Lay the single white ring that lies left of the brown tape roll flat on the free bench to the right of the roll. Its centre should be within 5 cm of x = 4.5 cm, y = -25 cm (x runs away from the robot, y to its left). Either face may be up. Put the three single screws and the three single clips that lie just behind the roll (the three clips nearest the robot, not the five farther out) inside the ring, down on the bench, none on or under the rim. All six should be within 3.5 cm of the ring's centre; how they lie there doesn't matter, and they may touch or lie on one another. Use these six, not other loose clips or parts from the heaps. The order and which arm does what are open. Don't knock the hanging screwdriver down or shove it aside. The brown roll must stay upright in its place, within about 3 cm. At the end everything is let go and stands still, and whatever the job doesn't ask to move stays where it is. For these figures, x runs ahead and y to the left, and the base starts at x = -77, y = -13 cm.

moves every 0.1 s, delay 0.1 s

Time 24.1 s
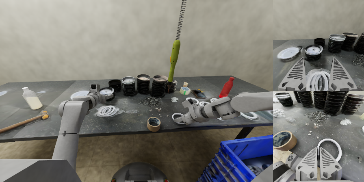C529 R570637383470579554588500548007e633527275 L437607420499543590600501501119e432597268 E500530

hold
R501500501500500500515
R501500501500500500515
R500500501500500500511
hold
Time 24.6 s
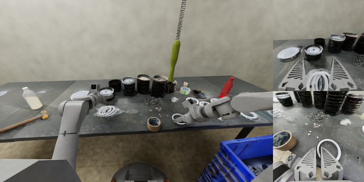C529 R570637384470579554588500548020e633527275 L437607420499543590600501501119e432597268 E500530

hold
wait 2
R500494500
R500489500
R493487508501498500500
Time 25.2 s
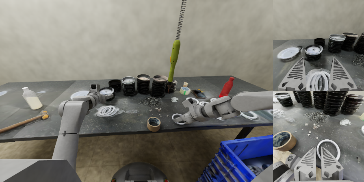C529 R570635384471579554588500548021e632526276 L437607420499543590600501501119e432597268 E500530

R488488517502496501500
R485493525502494501500e492483530
R484502526502493501500e489485535
R488503523502495500500
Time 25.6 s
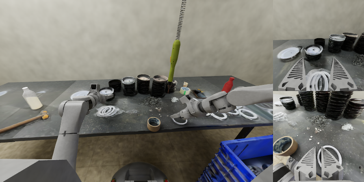C529 R565633393465577554584501554021e631523282 L437607420499543590600501501119e432597268 E500530

R492509512501497500500
R496508503
R498503500
hold
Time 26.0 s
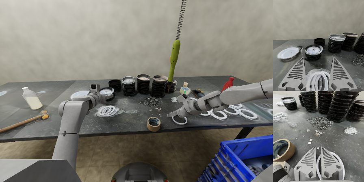C529 R563635396464576553583501556021e628522289 L437607420499543590600501501119e432597268 E500530

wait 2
R497503504
R495507506
R496509506
R497509504
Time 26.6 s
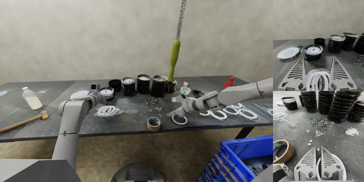C529 R561637398464576554583500556021e627523291 L437607420499543590600501501119e432597268 E500530

R498507503
R498505502
R499503502
R500502501
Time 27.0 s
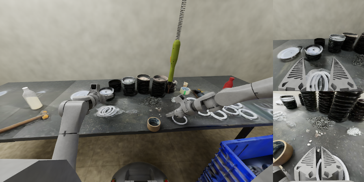C529 R561639399464576553583500556021e626523293 L437607420499543590600501501119e432597268 E500530

R500501500500501500495
R500500500500501500495
R499500500500501500494
R499500500499500500494
